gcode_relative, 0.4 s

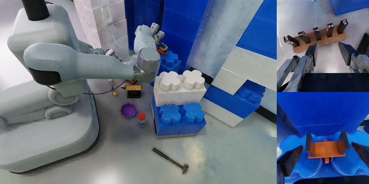R 658 162 402, 68 30 -67, 41 -91 0, 101. L 345 284 158, 56 11 -82, 18 -98 0, 43. Camera 160 -642 1022, 21 58 -79, 94 -35 0

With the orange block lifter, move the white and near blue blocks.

T1 G91 G1 X7.4 Y3.1 Z-6.2
T2 G91 G1 X0.0 Y0.0 Z0.0 A0.0 B0.0 C0.0 S42.6
